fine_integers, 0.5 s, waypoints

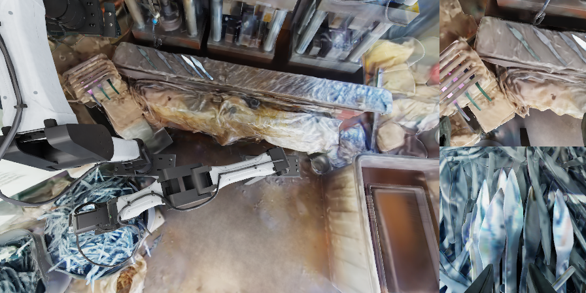R -188 407 420, -12 62 -77, 98 19 0, 26. L 273 278 831, 50 2 -87, 1 -100 -1, 98. Camera -136 -4 1216, 29 -5 -96, 0 -100 5
-18824,40680,42049,-16235,-19705,-5830,2573,27267,27757,83059,-30173,-119,-8109,9820

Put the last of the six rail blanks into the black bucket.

-19186,37144,49549,-15811,-20044,-5695,6040,27255,27758,83064,-30174,-129,-8110,9820
